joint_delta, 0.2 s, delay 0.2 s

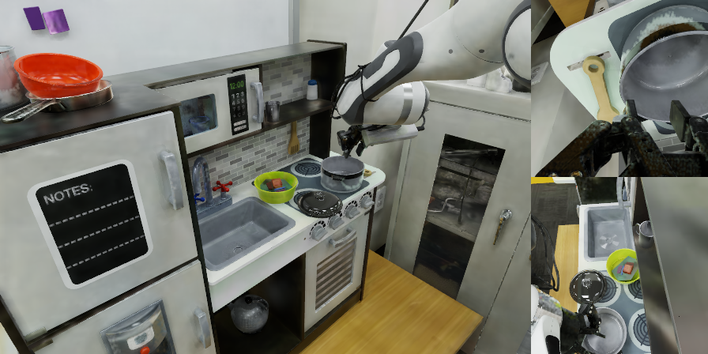R joints -13 46 -12 -85 18 155 -13, 755 -328 160, 41 -16 -90, 38 92 0, 36. Camera 199 424 584, 69 -54 -48, -63 -78 -4

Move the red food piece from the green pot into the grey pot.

R659437462334498700595512
